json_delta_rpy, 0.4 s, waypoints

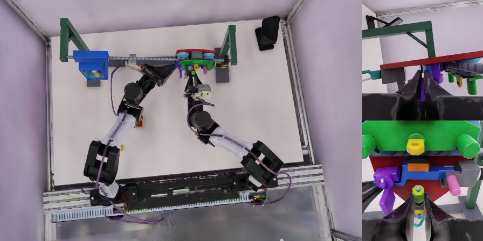R 422 -70 277, 98 -8 18, -5 -99 -15, 13. L 462 4 276, 72 -69 7, -12 -2 99, 3. Camera 40 21 1391, 19 -3 -98, -10 -99 1

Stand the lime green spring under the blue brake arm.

{"right": {"position": {"x": 12.7, "y": 0.1, "z": 2.8}, "rotation": {"roll": -1.0, "pitch": -2.8, "yaw": -0.5}, "grip": 0.00}, "left": {"position": {"x": -0.3, "y": 0.0, "z": 0.0}}}
